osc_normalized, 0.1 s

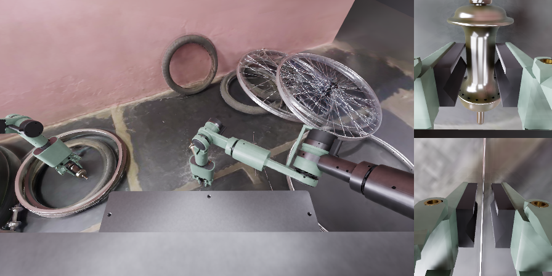R 449 25 21, 0 0 -100, -39 -92 0, 11. L 509 623 39, -5 -7 -100, 84 -54 0, 24. Base. Camera 108 1 877, 56 1 -83, 0 -100 -1

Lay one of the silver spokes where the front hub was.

[0.000, 0.000, 0.000, 0.000, 0.000, 0.000, 0.71, 0.002, 0.008, -0.001, 0.004, -0.004, 0.003, -0.37, 0.000, 0.000, 0.000]
